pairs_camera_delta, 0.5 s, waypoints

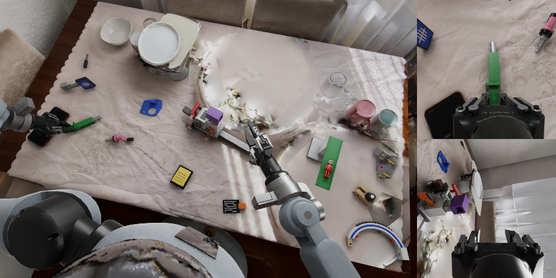R 119 -34 821, -36 -79 49, 7 -55 -83, 49. L -545 -42 1077, 39 12 91, 47 83 -31, 18. Camera 1011, 0 -35 -94

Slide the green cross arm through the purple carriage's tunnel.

R: position x=+0 y=+0 z=+0 rotation rx=+0.0 ry=+0.1 rz=-0.1 grip=-1 | L: position x=+43 y=-32 z=-52 rotation rx=+10.0 ry=+2.6 rz=+4.7 grip=-18
